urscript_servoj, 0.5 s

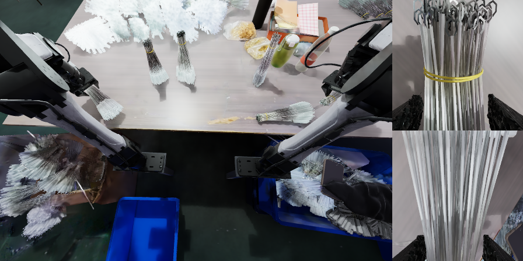R joints -37 111 87 -57 23 14, 282 -540 100, -11 -40 -91, -78 -53 33, 48. L joints 41 108 79 -46 0 -9, 307 516 74, 20 17 -96, 75 -65 4, 56. Camera -73 -1 560, 37 4 -93, 5 -100 -2
servoj([-0.6397, 1.9314, 1.5241, -0.9912, 0.3983, 0.2393]) # right
rq_move(124) # right
servoj([0.7133, 1.8768, 1.3732, -0.7997, -0.0005, -0.1554]) # left
rq_move(102) # left

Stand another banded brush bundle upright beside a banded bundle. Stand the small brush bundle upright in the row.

servoj([-0.5009, 1.6699, 1.4339, -1.1452, 0.5833, -0.0867]) # right
rq_move(241) # right
servoj([0.6595, 1.6531, 1.2556, -0.6315, 0.0835, -0.1255]) # left
rq_move(214) # left
